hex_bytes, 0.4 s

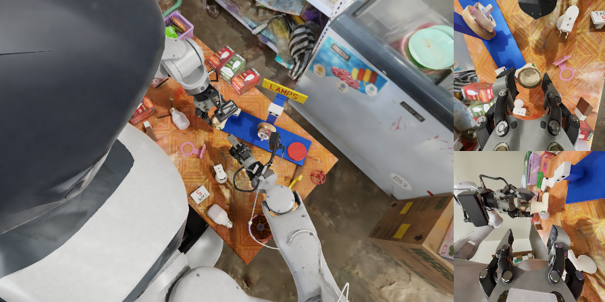R 24 760 253, -54 20 82, 24 97 -7, 73. L -30 781 343, 36 88 -31, -77 9 -64, 48. Camera 925, 1 96 28, 100 -1 0

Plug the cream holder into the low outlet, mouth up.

91390A6DA6F38446F562B8187A68E375D6C2834F44
